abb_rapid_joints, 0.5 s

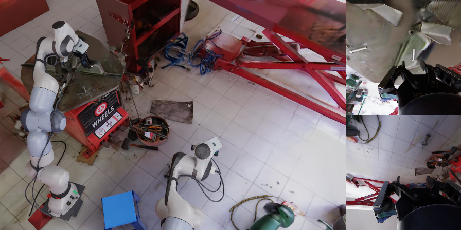R joints -1 -64 -7 -159 -5 126 -5, 349 -432 -99, 49 -1 -87, -1 100 -2, 88. L joints -4 18 12 -57 -12 86 64, 660 394 47, 21 -12 -97, 85 51 12, 57. Camera -377 -455 1252, 55 16 -82, 28 -96 0
T_ROB_R: MoveAbsJ [-1.1,-63.7,-7.4,-158.9,-5.2,125.5,-5.0], vmax, fine, tool0;
T_ROB_R: g_MoveTo 88.0;
T_ROB_L: MoveAbsJ [-4.3,17.5,12.3,-57.5,-12.4,86.1,64.5], vmax, fine, tool0;
T_ROB_L: g_MoveTo 56.8;

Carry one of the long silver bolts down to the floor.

T_ROB_L: MoveAbsJ [-1.7,20.3,12.5,-52.3,-14.0,83.8,68.5], vmax, fine, tool0;
T_ROB_L: g_MoveTo 56.2;
